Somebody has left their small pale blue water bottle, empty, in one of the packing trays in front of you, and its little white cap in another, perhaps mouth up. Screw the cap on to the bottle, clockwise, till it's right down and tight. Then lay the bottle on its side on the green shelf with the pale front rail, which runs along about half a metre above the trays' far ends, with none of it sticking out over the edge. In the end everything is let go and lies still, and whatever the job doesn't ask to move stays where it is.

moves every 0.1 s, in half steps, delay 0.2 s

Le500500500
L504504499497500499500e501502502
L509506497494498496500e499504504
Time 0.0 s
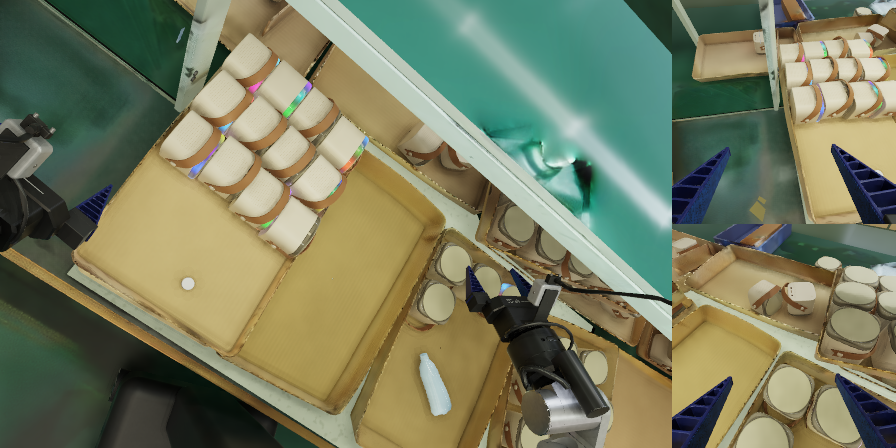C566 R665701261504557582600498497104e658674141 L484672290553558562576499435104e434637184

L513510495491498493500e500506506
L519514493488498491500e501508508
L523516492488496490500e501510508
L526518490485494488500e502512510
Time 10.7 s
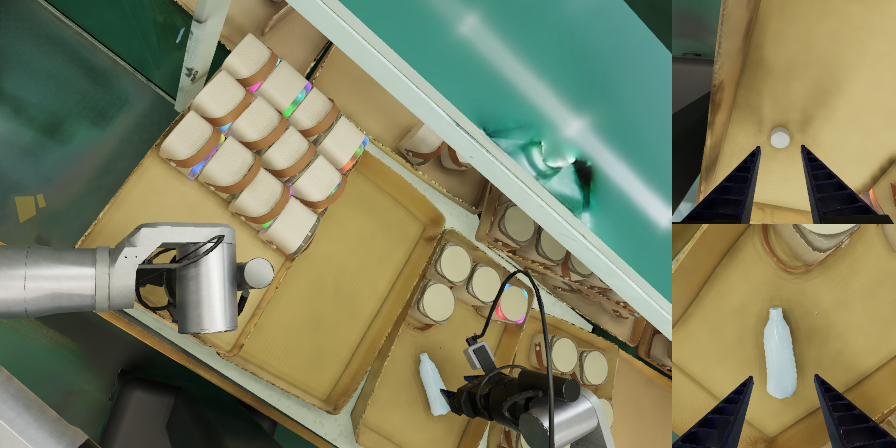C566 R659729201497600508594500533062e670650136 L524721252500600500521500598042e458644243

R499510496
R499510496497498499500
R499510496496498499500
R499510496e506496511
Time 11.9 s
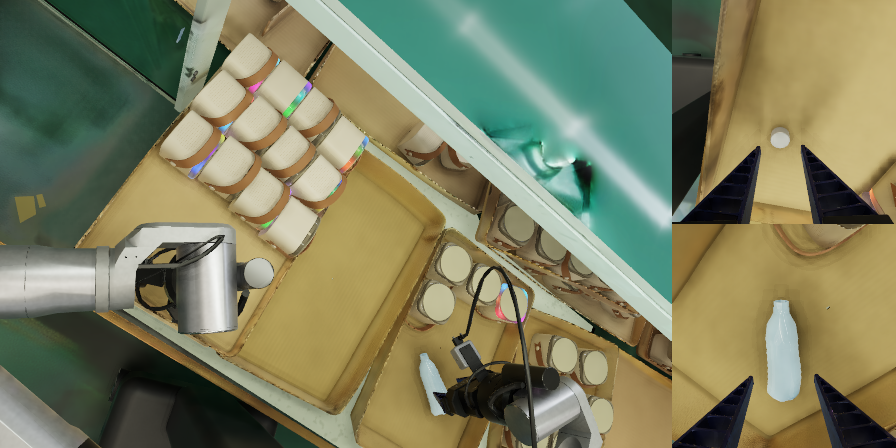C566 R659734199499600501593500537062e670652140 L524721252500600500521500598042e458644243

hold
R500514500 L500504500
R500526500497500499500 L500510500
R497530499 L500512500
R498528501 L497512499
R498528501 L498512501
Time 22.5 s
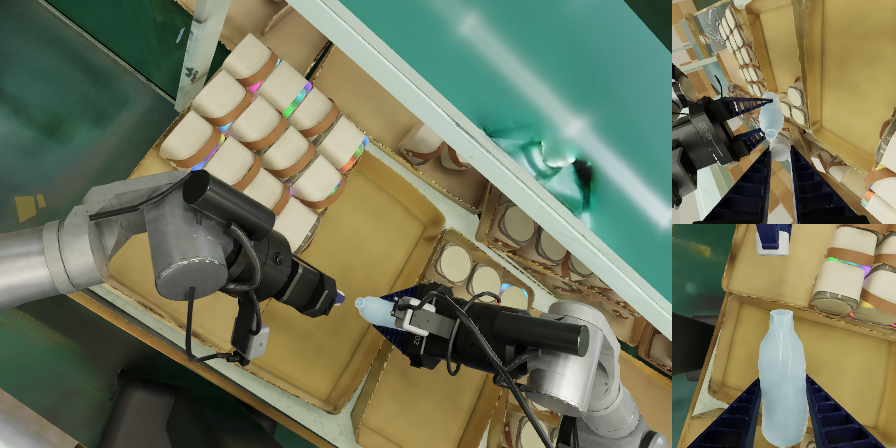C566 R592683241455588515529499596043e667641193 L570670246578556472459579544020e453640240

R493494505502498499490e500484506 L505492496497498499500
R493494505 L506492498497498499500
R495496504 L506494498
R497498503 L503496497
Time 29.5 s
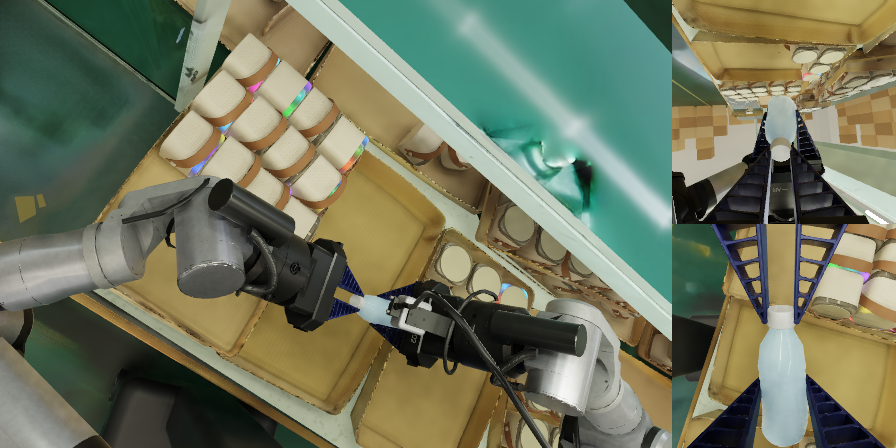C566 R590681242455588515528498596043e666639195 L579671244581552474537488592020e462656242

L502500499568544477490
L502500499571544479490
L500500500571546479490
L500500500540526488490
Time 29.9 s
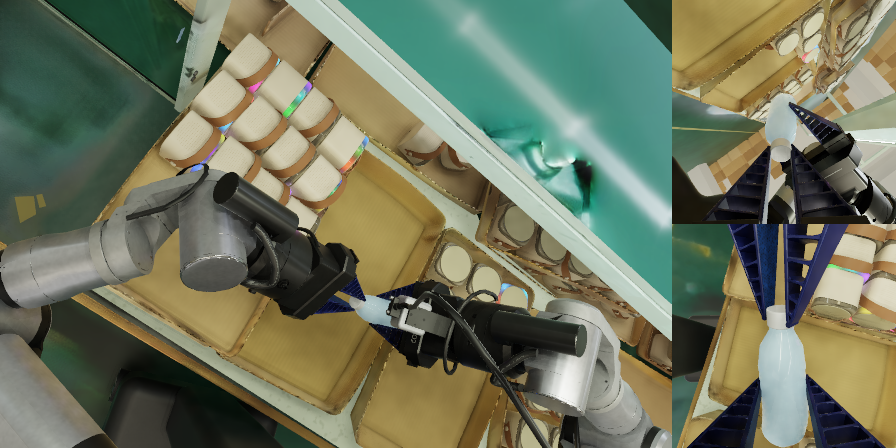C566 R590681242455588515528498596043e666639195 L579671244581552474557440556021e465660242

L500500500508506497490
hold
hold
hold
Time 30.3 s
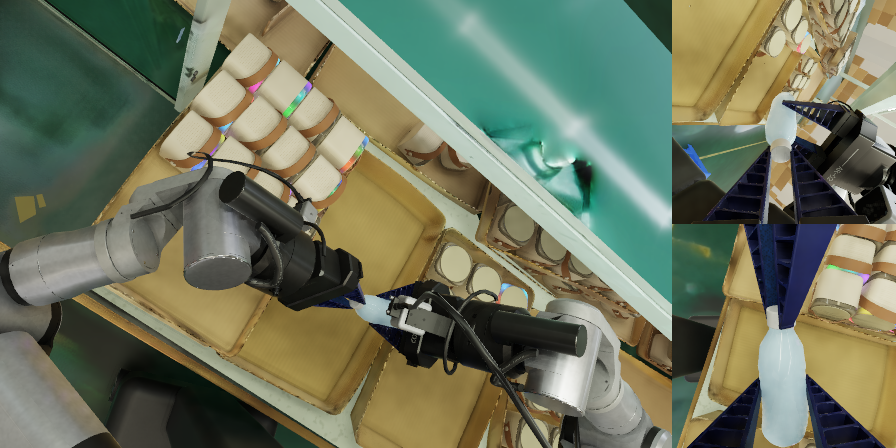C566 R590681242455588515528498596043e667640194 L579671244581552474558425531020e467662242

hold
R498500501502500512490 L497504499499500492490
R498498501506500523490 L496508501496500484490
R497498499507500525490 L497510499494500483490
R498498501506500523490 L498508501493500486490
R498496501506500523490 L498508501493500486490
R498496501506502523490 L498508501493500486490
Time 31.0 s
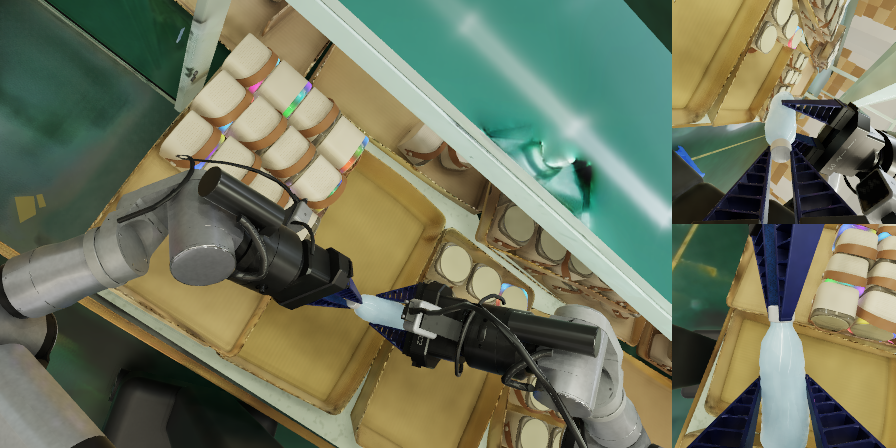C566 R589681242443580518528498596043e670643187 L579673244586544473551420532020e465667238

R498496501504502518490 L498506501494498489490
R498496501504500518490 L498506501494498489490
R498496501506500521490 L498508501495500487490
R498496501504502524490 L498510501495500485490
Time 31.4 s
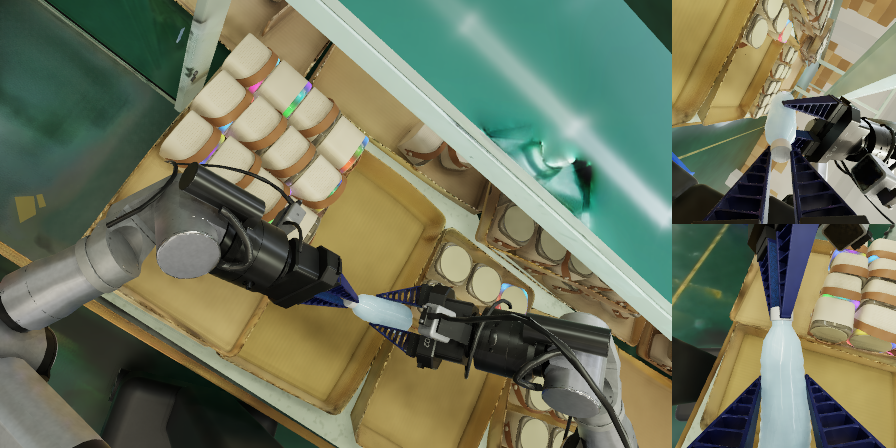C566 R589681242433571521528498596043e672648178 L578674245589535471544417535020e465672233

R497496499504502518490 L498506501496500489490
R497496499504500518490 L498508501494500489490
R497496499506500521490 L497508499495500487490
R497496499504500524490 L498510501495500485490
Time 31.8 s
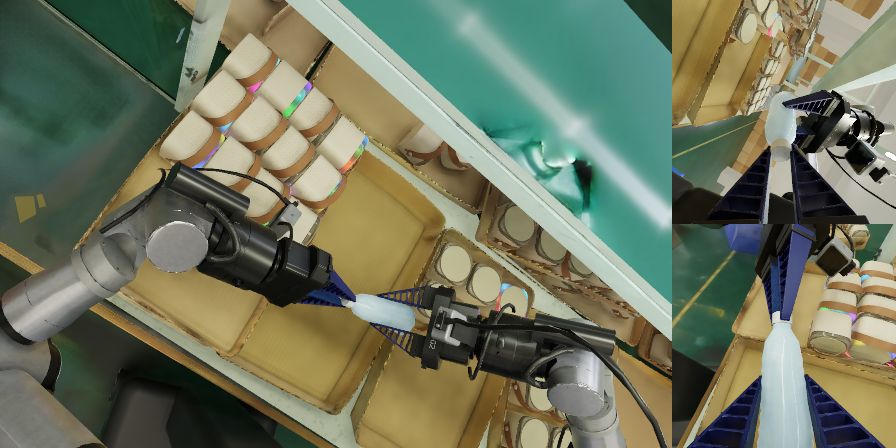C566 R589680242424560524528498596043e672653171 L578675245592525470536414536020e466677228

R498496501502500518490 L500508500494500489490
R498498501501502508490 L500504500
Re494514496
Re496512499
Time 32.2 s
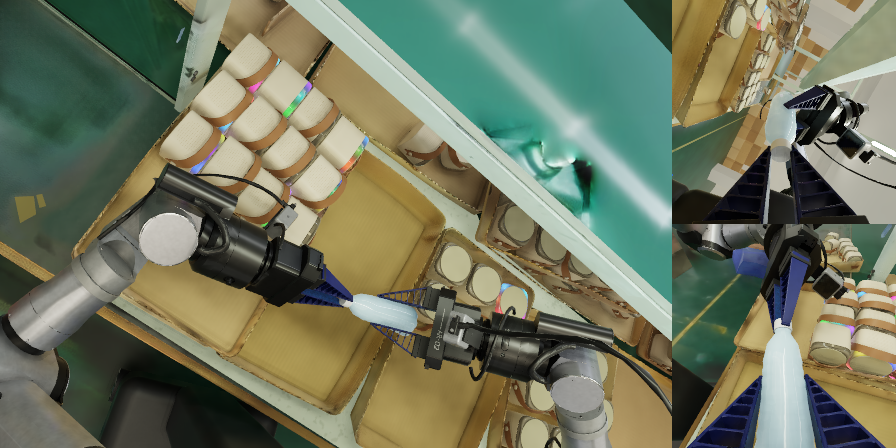C566 R589679242417550525528498596043e671658166 L578677245594517470528412539020e468681225

hold
hold
hold
L499500498500500500514
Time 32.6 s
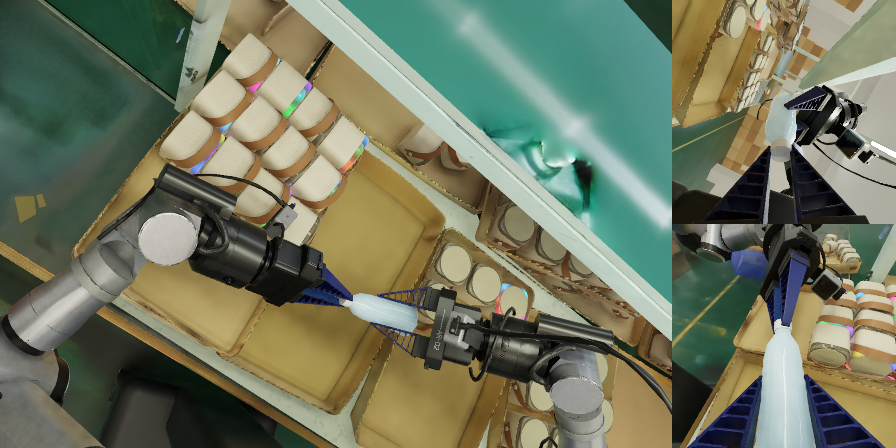C566 R589679242417549526528498596042e670659166 L578677245594516470528412539020e468681224

L499500498500500500512
L499500498500500500509
R501504496
R501504497
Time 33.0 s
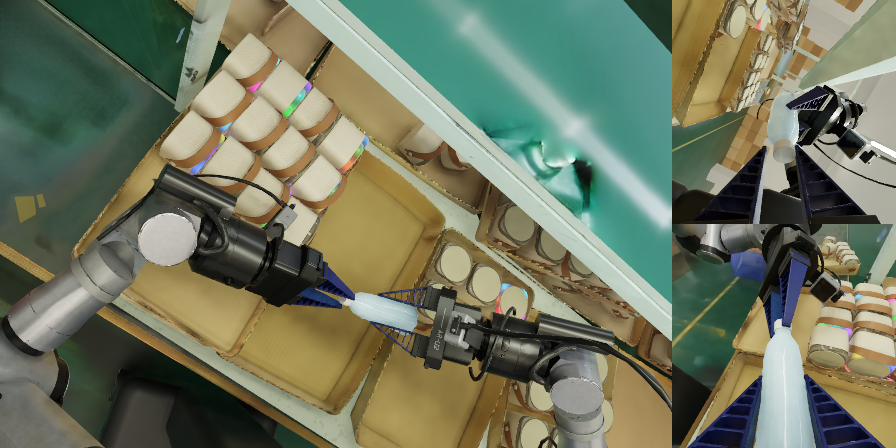C566 R588679242417549526529497596042e670659166 L578677245594516470528412539030e467681224

hold
L489498504500500500519
L477496506500500500519
L471496513500500500510
L471496513
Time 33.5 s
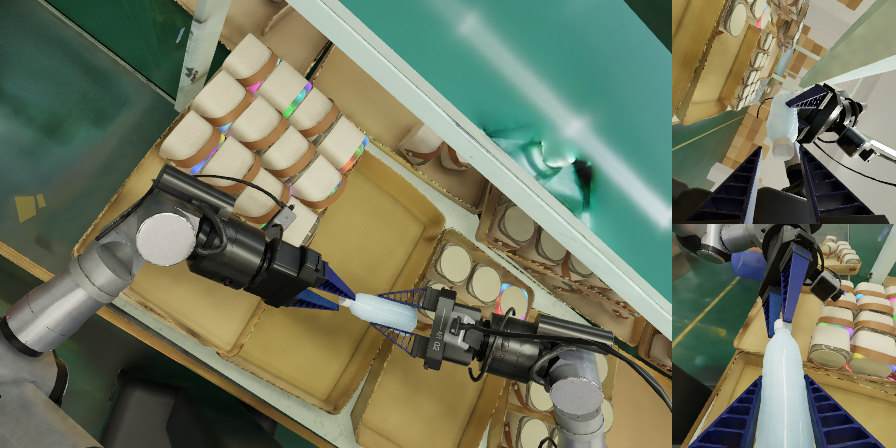C566 R588679242417549526528498596042e670659166 L577677244594516469528412539039e467681224

L472494512
L478496510
R497490503500504500490e496506506 L482494509
R495478508499506498490e500500511 L481492505
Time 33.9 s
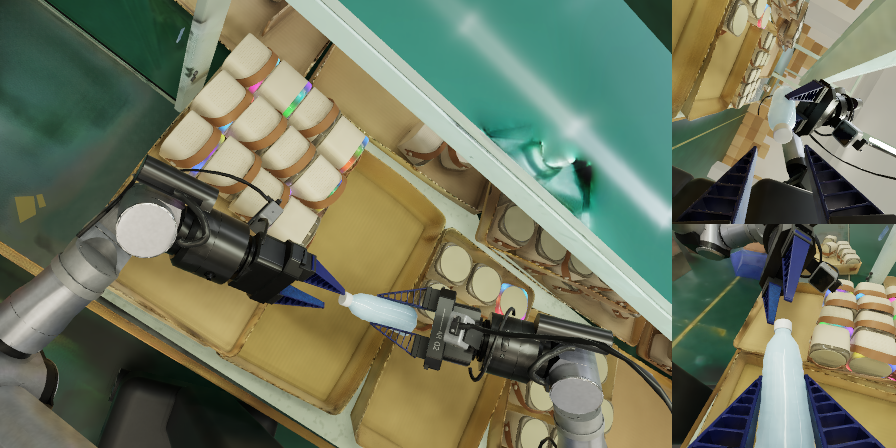C566 R588679242417549526528498596042e670659166 L572675246594516469528413539049e465680223

R491470512501506497490 L478492504
R492470513503508497490 L478492504
R494472513503508497490 L478490504
R493472511503508497490 L478490504
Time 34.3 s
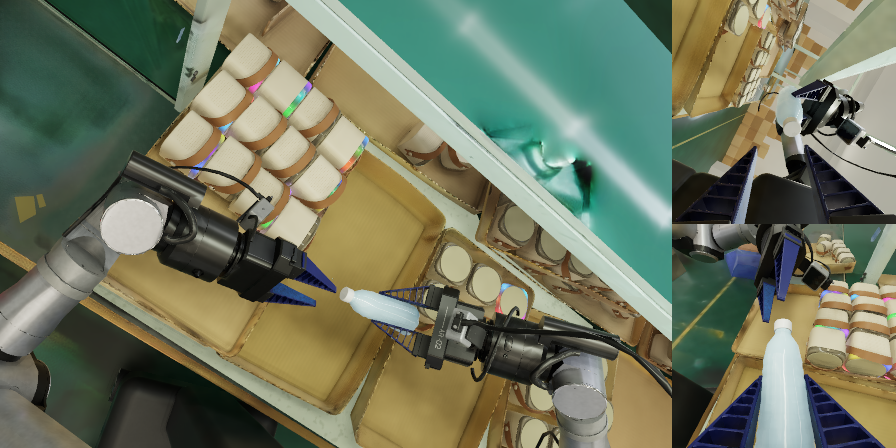C566 R588676243418550528532499595042e670659168 L568674247594516469528413540049e463678222

R494470513503508497490 L478492504
R493472511501506497490 L480492503
R494472513501506497490 L480490503
R492472513503508497490 L479490501
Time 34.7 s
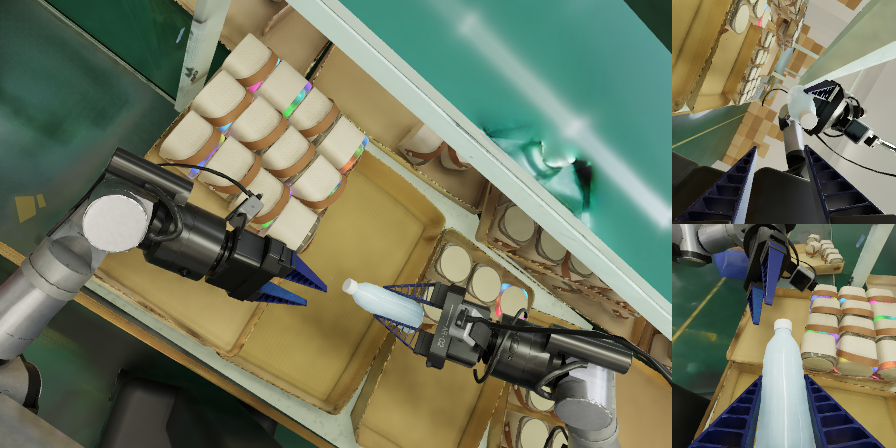C566 R586670246421551534538498592042e671655170 L563672247594516469528413540049e460677221

R492470513503508497490 L477490502
R493472511501508497490 L477490502
R493472511503508497490 L477490502
R491472512503508497490 L479490501
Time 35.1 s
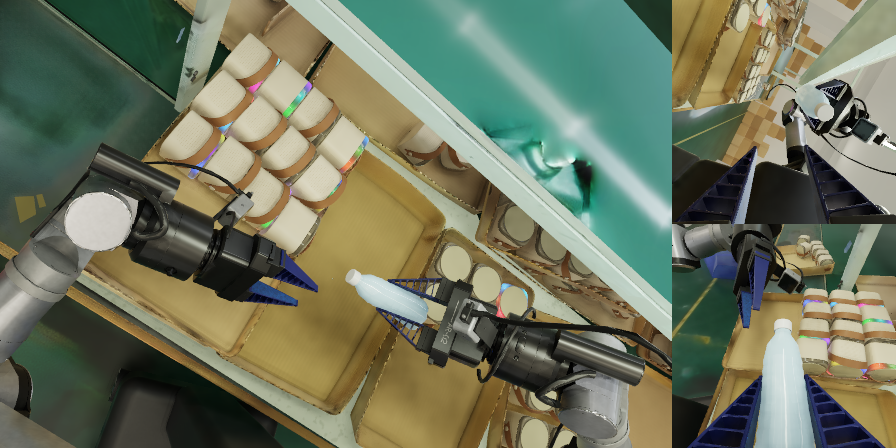C566 R585665248424553538543497590042e672651174 L559671247594516469528413540049e458676220

R491472512501508497490 L479488501
R493472511501506497490 L479490501
R495474510503506497490 L488494502
R497474514503508497490 L497498503
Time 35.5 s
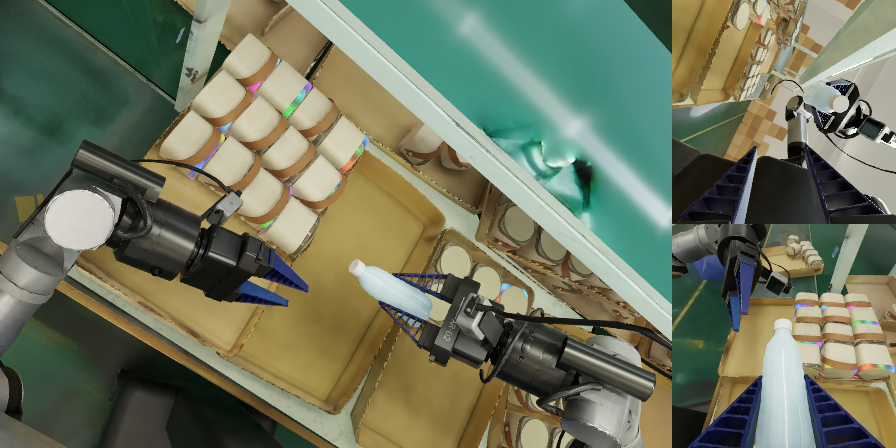C566 R584659250427554543549497587042e672647177 L555669247594516469528413540049e456674219

R494472513501508497490
R494472513501508496490
R497472514502508495490
R497472514503508497490
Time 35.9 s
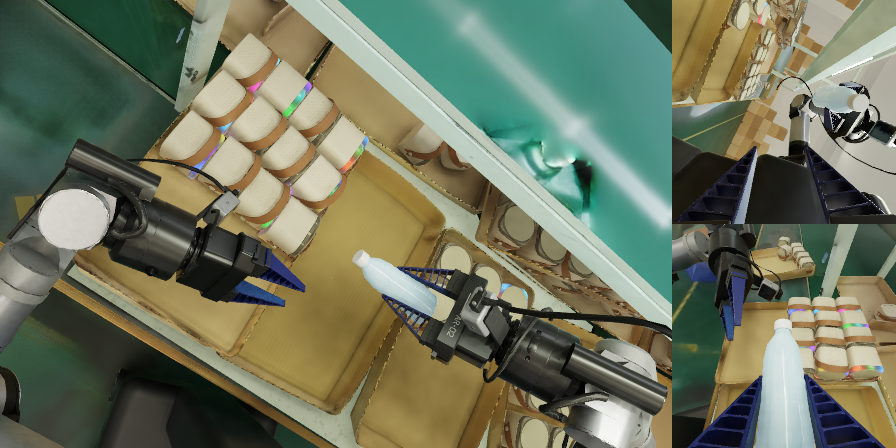C566 R583655252430554546553496585042e672643181 L554668247594516469528413539049e455674219

R497474514501510497490
R497478514501508497490
R499476515501506497490
R500474517499508498490
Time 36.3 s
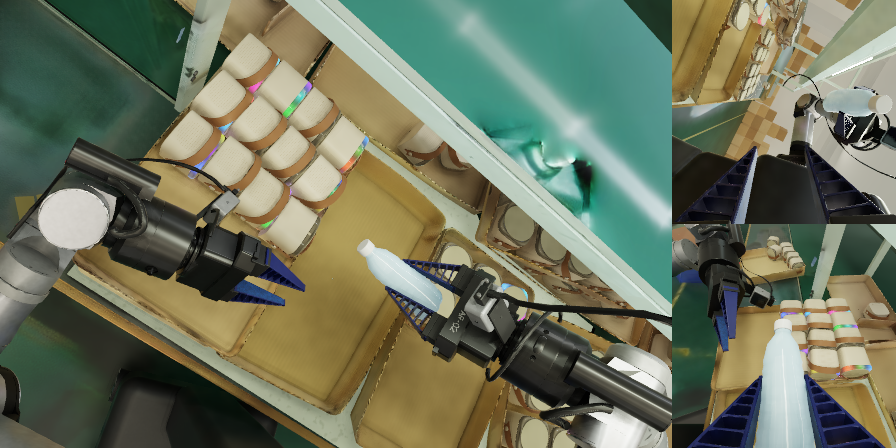C566 R582649255435556551558494581042e671638186 L554668247594516469528413540049e455674219

R498472518502510499490
R498474518502510499490
R498474518501508497490
R496472518501508497490
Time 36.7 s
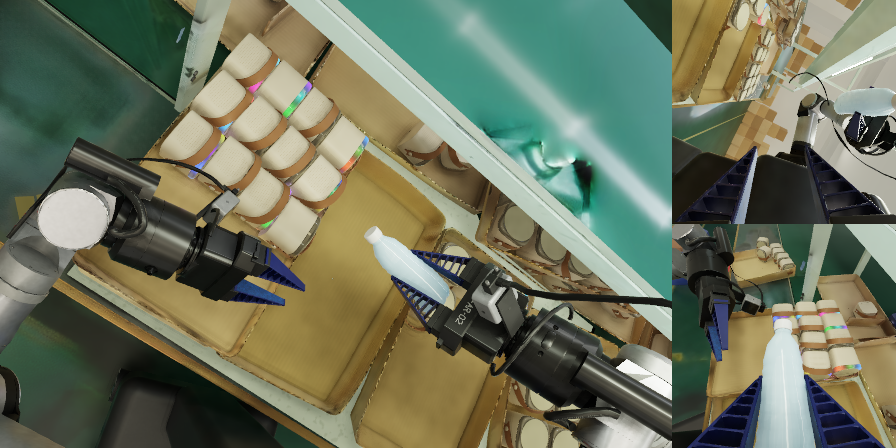C566 R582645258438557554563494578042e670634189 L554668247594516469528413539049e455674219

R496472518502510499490
R498482511500506500490
R500484513500506500490
R502480518500508500490
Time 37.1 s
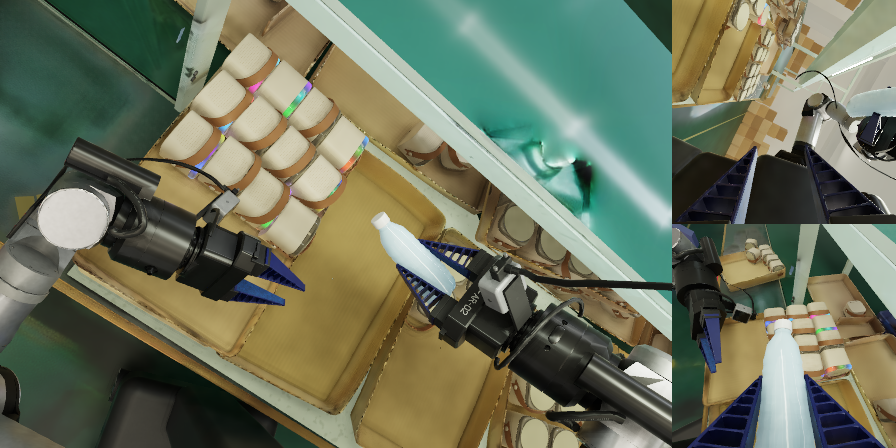C566 R581640261443558558568493573042e668629194 L554668247594516469528413539049e455674219

R501476521502510499490
R501476521499510498490
R501476521499510498490
R504474522500510500490
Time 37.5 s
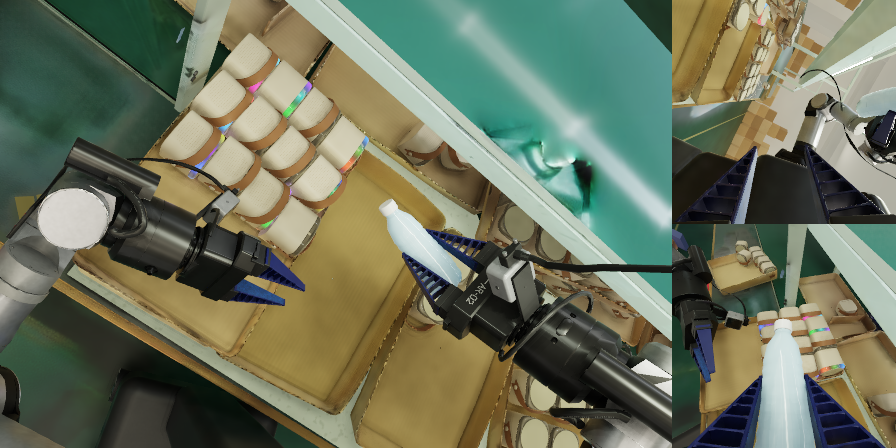C566 R582637264446558561572493569042e666626196 L554668247594516469528413539049e455674219

R503476520502510499490
R504476522502510499490
R504478522500510500490
R507480525498512501490
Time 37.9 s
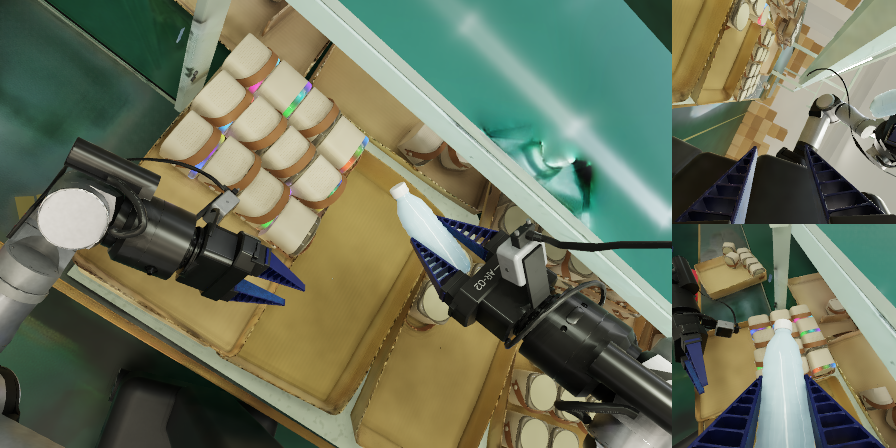C566 R583632269452559565577493563042e663621200 L554668247594516469528413539049e455674219

R506480523500510500490
R506478523500510500490
R506478523500512500490
R506478523500510500490
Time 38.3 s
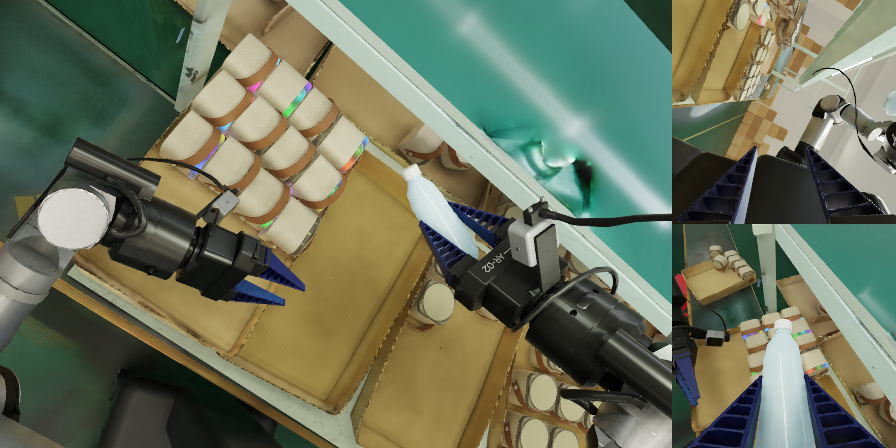C566 R584628273457560567581494558042e660618203 L554668247594516469528413539049e455674219

R506482523501510502490
R510482526501510502490
R510484526500510500490
R510482526500512500490
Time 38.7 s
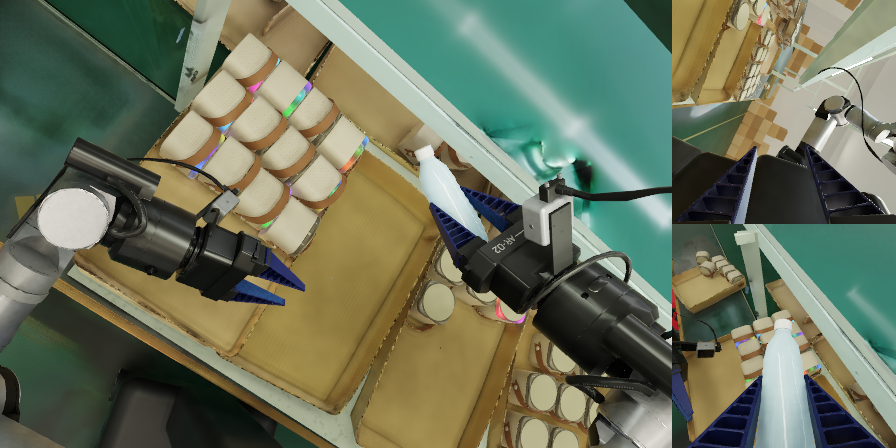C566 R586625278462560570586495551042e658615205 L554668247594516469528413539049e455674219

R509484524499510503490
R511484524499510503490
R511484526500512500490
R507486519500508500490
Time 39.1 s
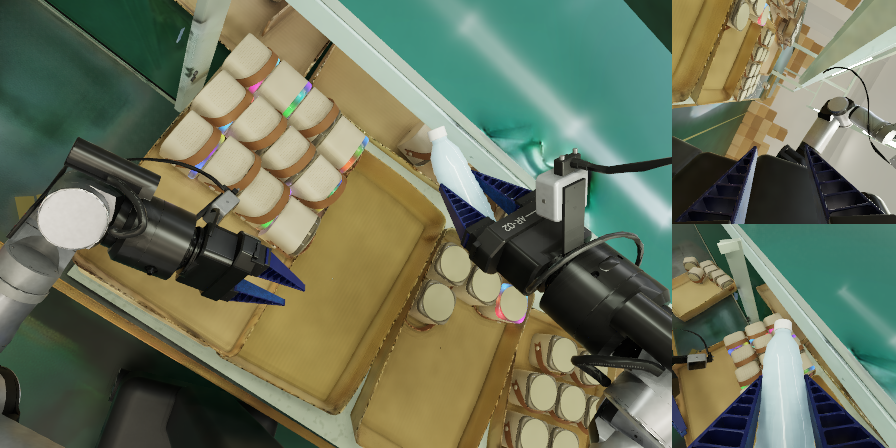C566 R588622283466561572589496545042e655613207 L554668247594516469528413539049e455674219

R507486519500506500490
R510486522501510502490
R511486524501510502490
R511486524498510501490
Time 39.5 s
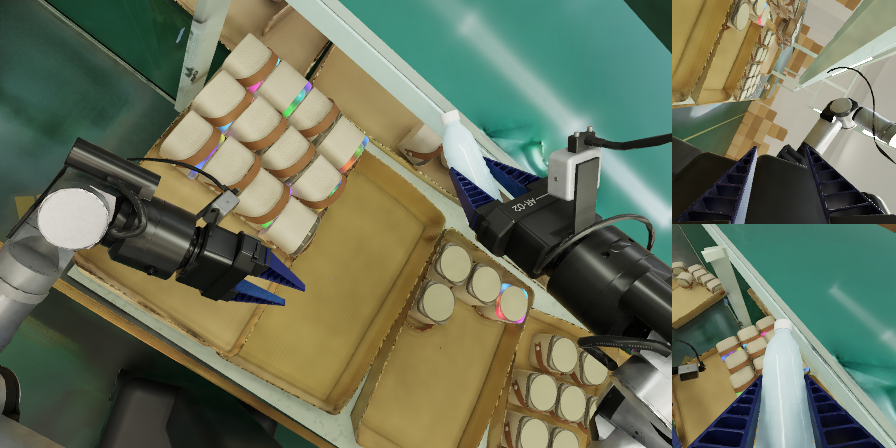C566 R590620286470561573591496540042e653611208 L554668247594516469528413539049e455674219

R511484526498510501490
R511484526501510502490
R513486525501512502490
R509488520500510500490
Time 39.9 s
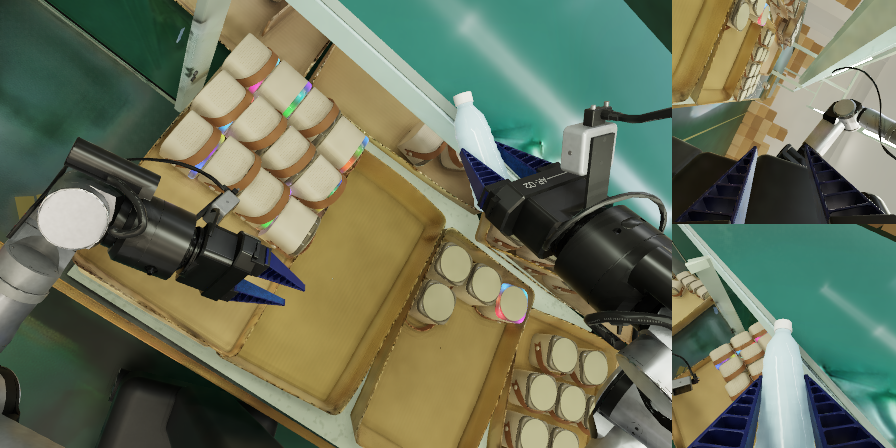C566 R592617292476561575594498533042e649608210 L554668247594516469528413539049e455674219

R508488523500508500490
R510488526498508501490
R511488526499510503490
R511486526501510502490
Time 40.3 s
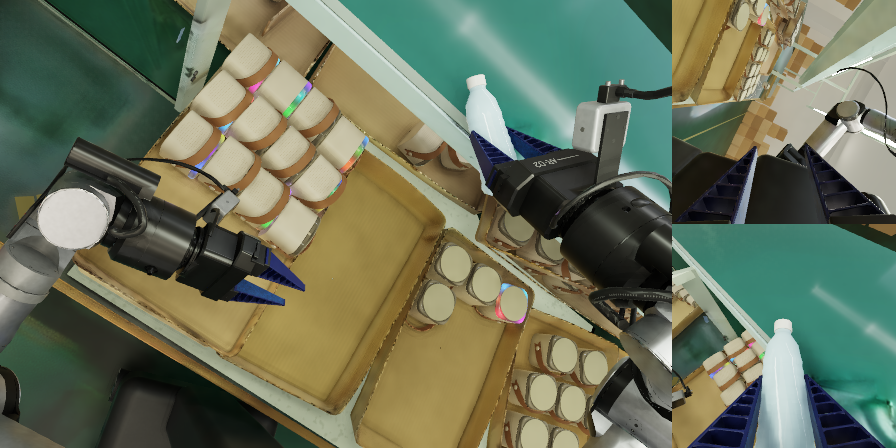C566 R595615296480562576596498526042e646606212 L554668247594516469528413539049e455674219

R511488526500510500490
R511488526500510500490e482480502
R511488526500510500490e482480502
R509488518501508502490
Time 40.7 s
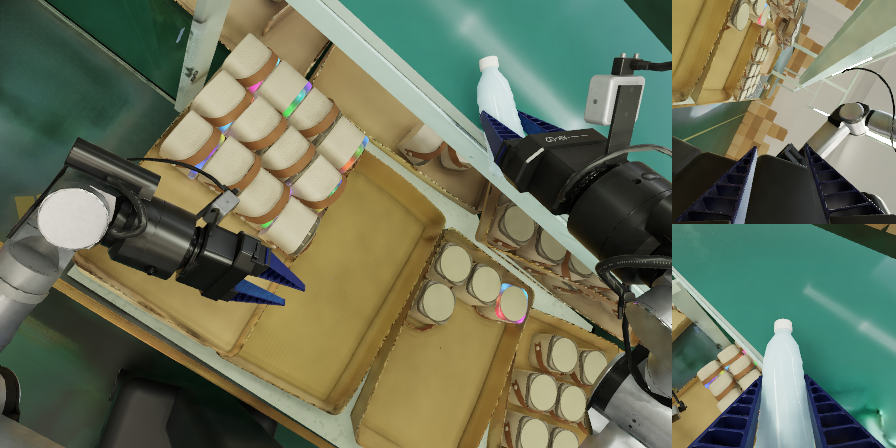C566 R597613301485563577598499520042e643604214 L554668247594516469528413539049e455674219

R507494521501506502490
R510496526500508500490
R508500529500508500490
R508498529501508502490
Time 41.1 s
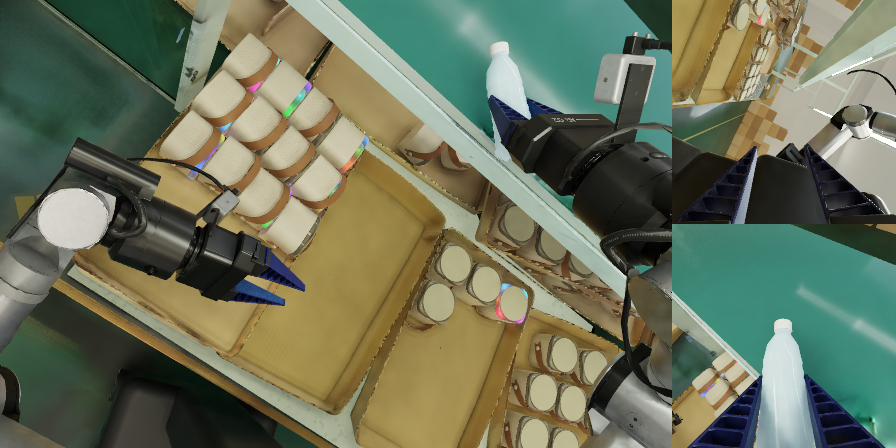C566 R599612306489563577599500514042e640602214 L554668247594516469528413539049e455674219

R511498530501508502490
R510498528500508500490
R510498528500508500490
R504498518
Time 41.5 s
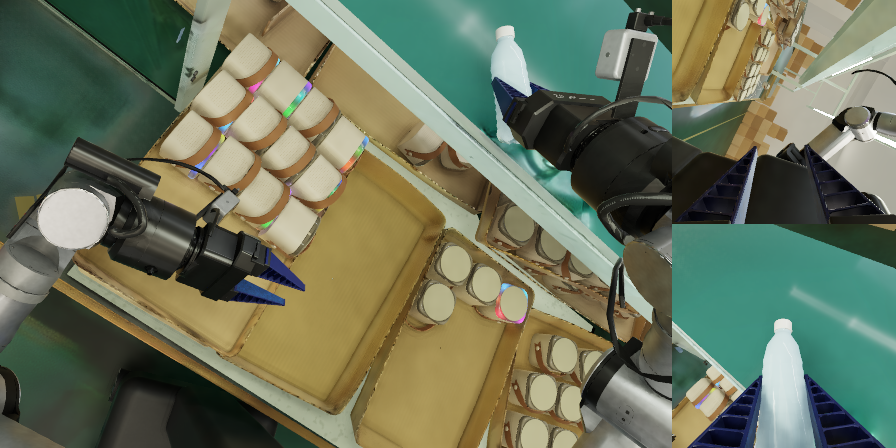C566 R601612311493564577600501508042e636601216 L554668247594516469528413539049e455674219

R504500518502504499490
R506504523
R508508527502504499490
R508508529500506500490e476512515
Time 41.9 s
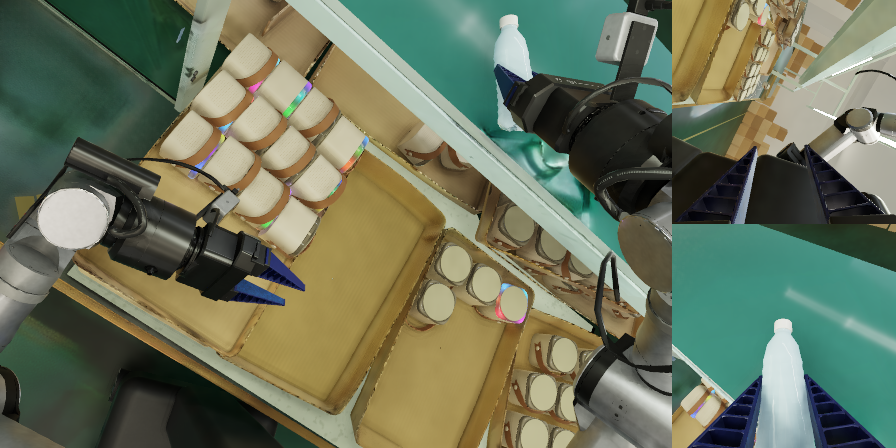C566 R603613315496564577600501505042e632601218 L554668247594516469528413539049e455674219

R505508526500506500490e473512514
R504510522
R509508520503504501490
R507506519502504499490
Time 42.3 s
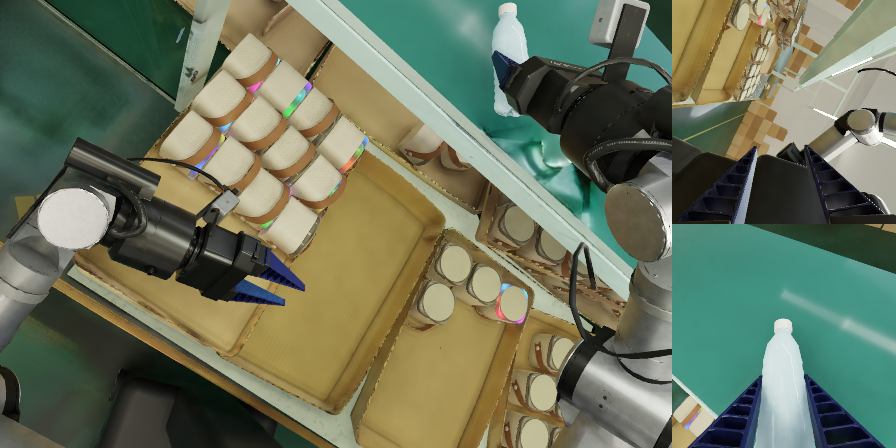C566 R604615321498564577600501502042e627602220 L554668247594516469528413539049e455674219

R504506518500504500490
R502504516
R503502514
R504504511502502499490
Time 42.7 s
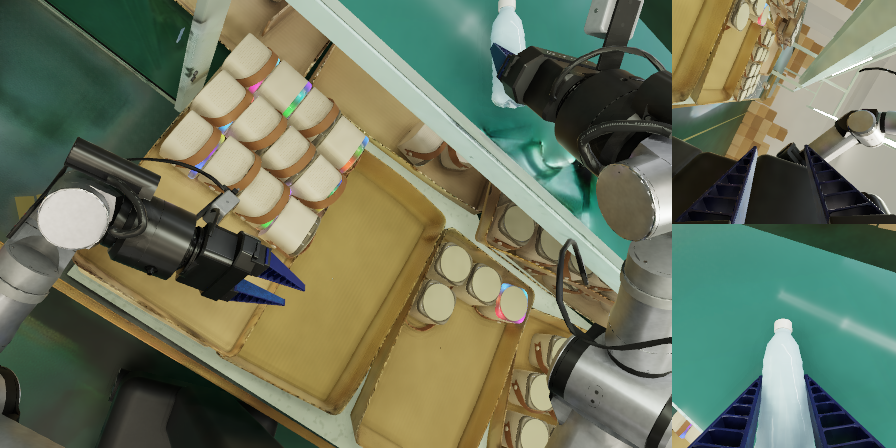C566 R606617324500564577600501499042e625603221 L554668247594516469528413539049e455674219

R503502509
R502504510502502499490
R502504510
R502504510500502500490
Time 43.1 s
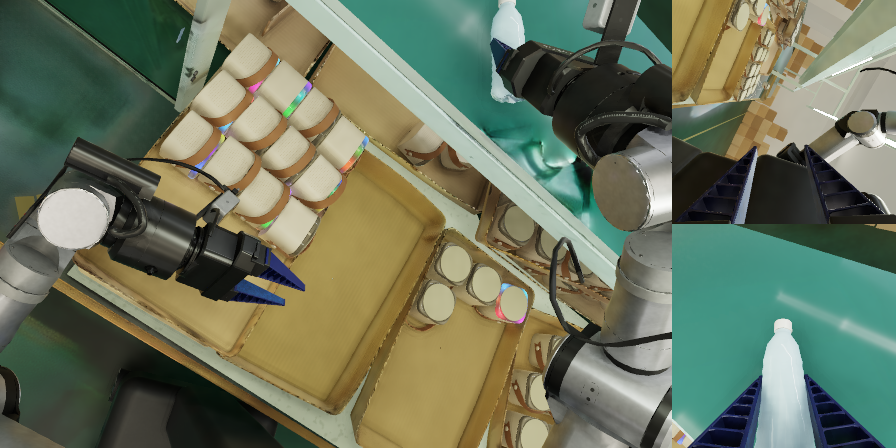C566 R606618326501563577600501498042e623603221 L554668247594516469528413539049e455674219

R503504509e483506506
R502502510
R498506507501502502490
R502502506
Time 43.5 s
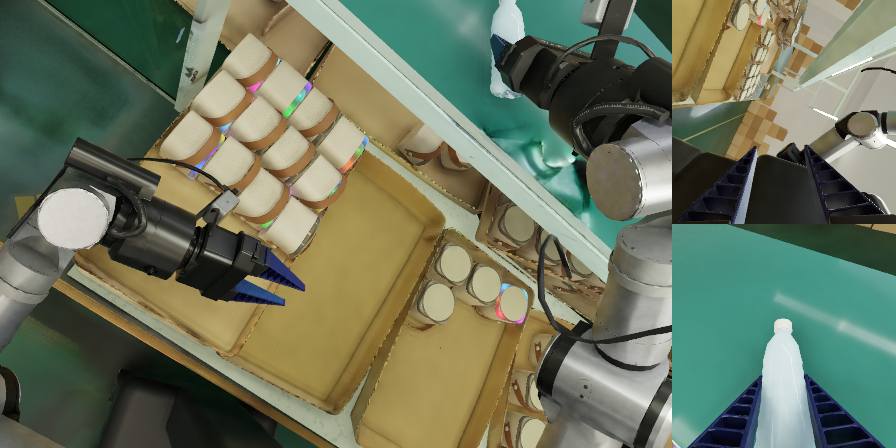C566 R607619328502563577600501497042e621603222 L554668247594516469528413539049e455674219

R499504504
R499506503
R499508503
R501506502
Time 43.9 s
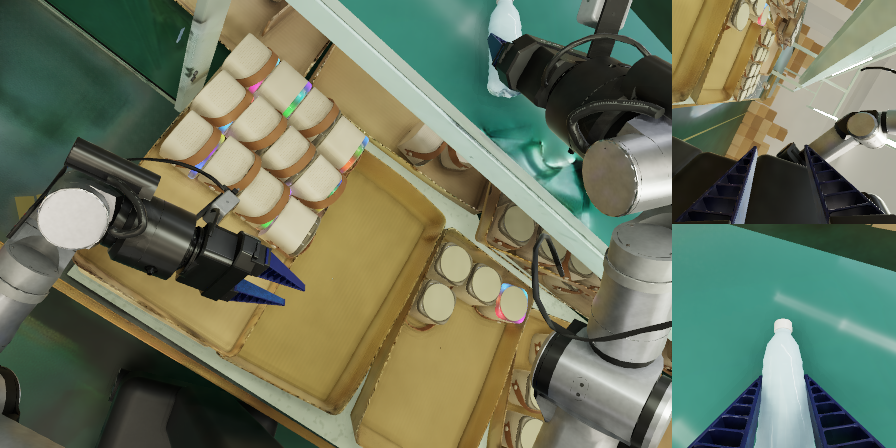C566 R607620328502563577600501496042e621604223 L554668247594516469528413539049e455674219

R503504501
hold
hold
hold
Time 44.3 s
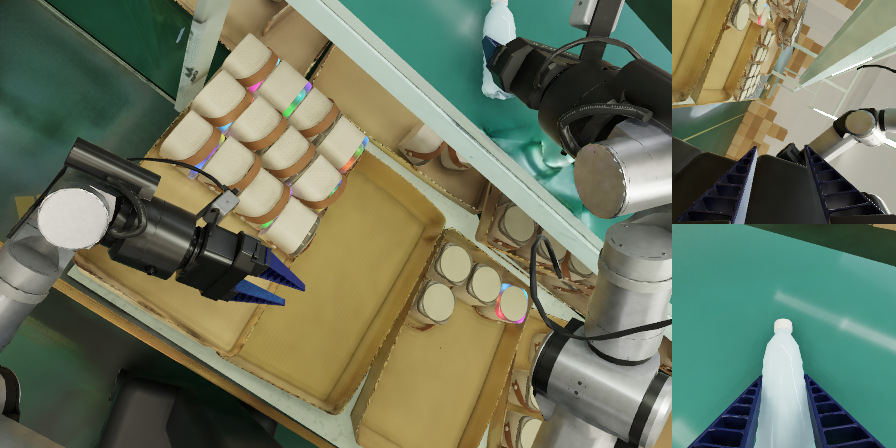C566 R607622328502563577600501496042e622606223 L554668247594516469528413539049e455674219

hold
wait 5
R500500500500500500517
R500500500500500500517
R500500500500500500512
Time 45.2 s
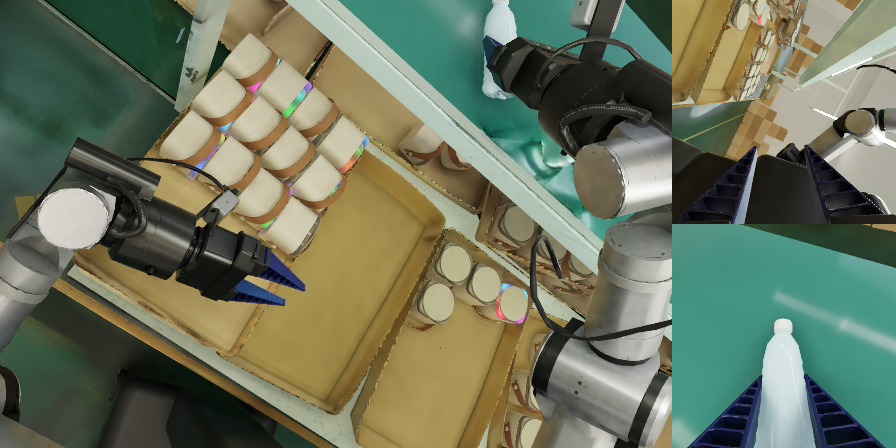C566 R607622329502563578600501496044e622606223 L554668247594516469528413539049e455674219

hold
hold
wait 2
R501474478500500500517
R499448456500500500517
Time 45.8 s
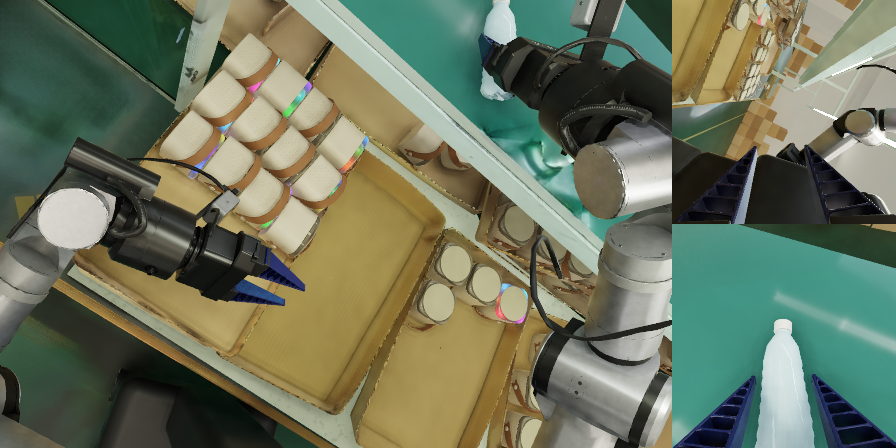C566 R607622329502563578600501496058e622605223 L554668247594516469528413539049e455674219

R495432446500500500510
R492434448
R494432447
R495432446
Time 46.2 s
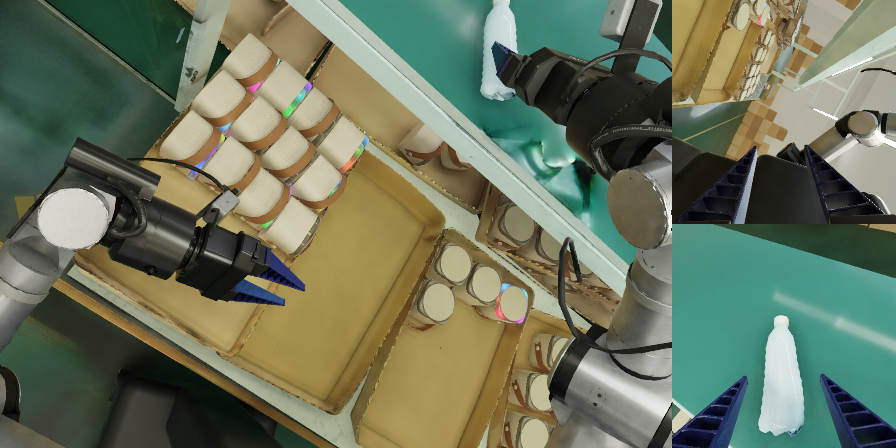C566 R607612320503564577600501495074e625601220 L554668247594516469528413539049e455674219

R497460467
R497488491
hold
hold
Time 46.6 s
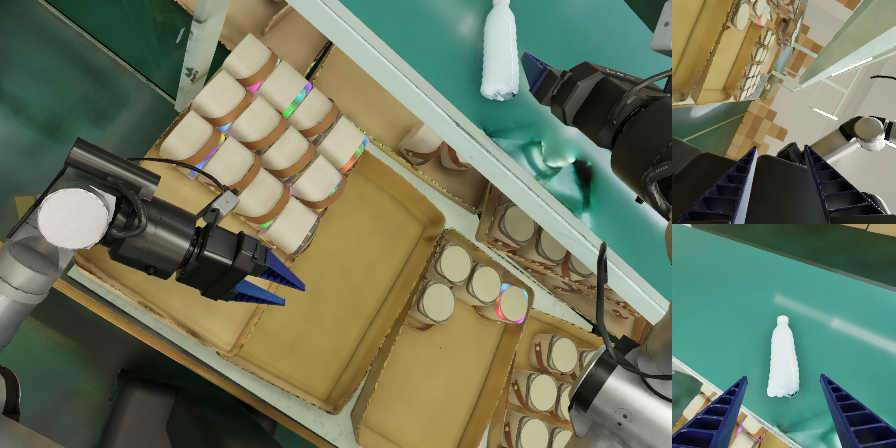C566 R607602312503563578600501495074e626596217 L554668247594516469528413539049e455674219

hold
hold
hold
hold
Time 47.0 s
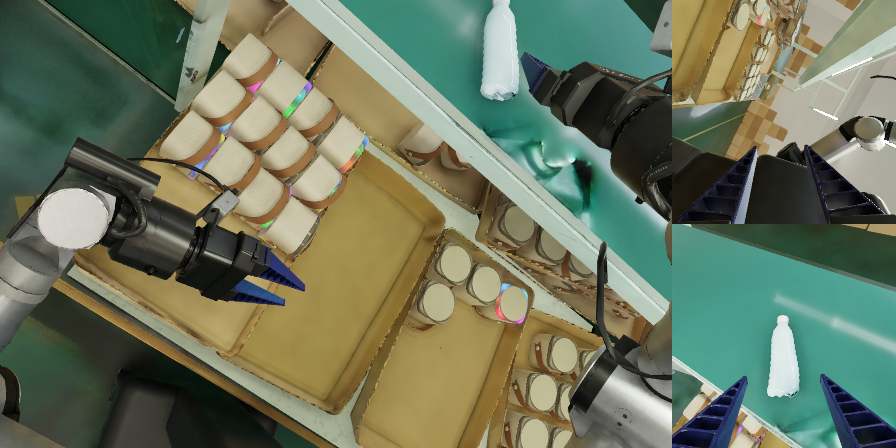C566 R607602312503563578600501495074e626596217 L554668247594516469528413539049e455674219

hold
hold
hold
hold
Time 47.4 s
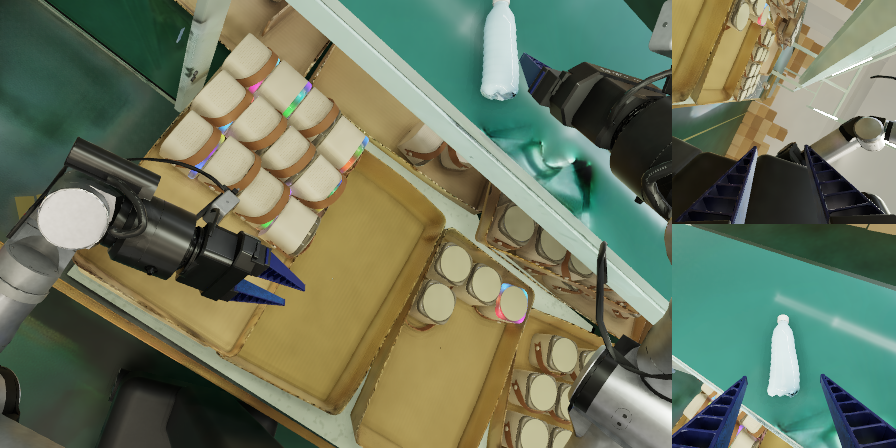C566 R606602312503563577600501495074e626596217 L554668247594516469528413539049e455674219

hold
hold
hold
hold
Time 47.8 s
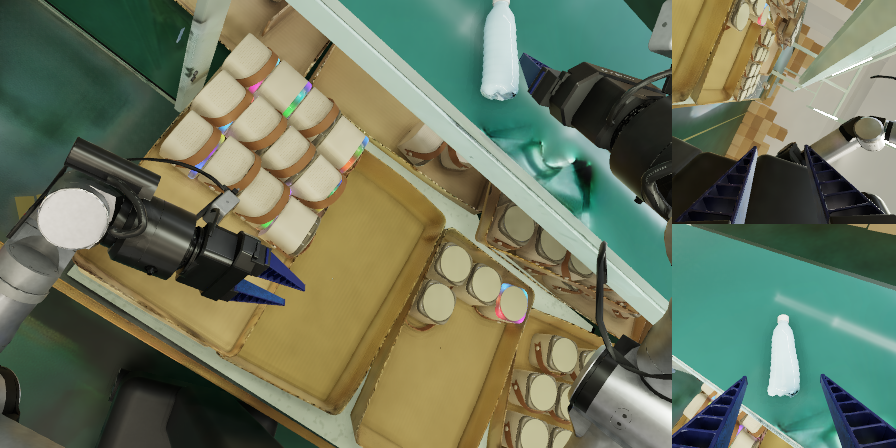C566 R606602312503563577600501495074e626596217 L554668247594516469528413539049e455674219

done
